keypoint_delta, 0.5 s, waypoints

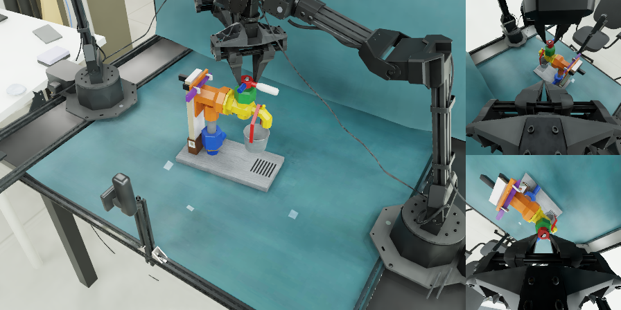R 28 525 803, -4 100 0, 95 3 30, 28. L -1 505 979, 22 59 -78, -96 -1 -28, 0. Camera 796, 0 69 73, 100 0 0

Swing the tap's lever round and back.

R500500500484500495516501505 L484493511470499491527499507
